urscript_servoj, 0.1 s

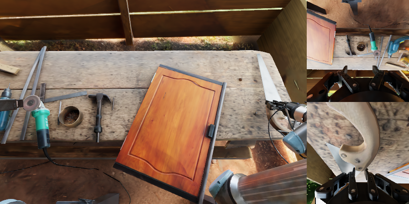R joints 34 -70 129 -175 -56 -49, 533 -642 72, 67 2 -75, -2 100 1, 35. L joints 72 -127 112 -103 -83 -16, 371 419 422, 49 -2 -87, 0 100 -2, 88. Camera 178 -1 814, 44 0 -90, -1 -100 0
servoj([0.5966, -1.2208, 2.2519, -3.0471, -0.9745, -0.8522]) # right
rq_move(154) # right
servoj([1.2630, -2.2172, 1.9481, -1.7999, -1.4401, -0.2715]) # left
rq_move(0) # left

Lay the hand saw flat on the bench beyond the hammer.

servoj([0.5974, -1.2833, 2.2388, -2.9807, -0.9746, -0.8503]) # right
rq_move(255) # right
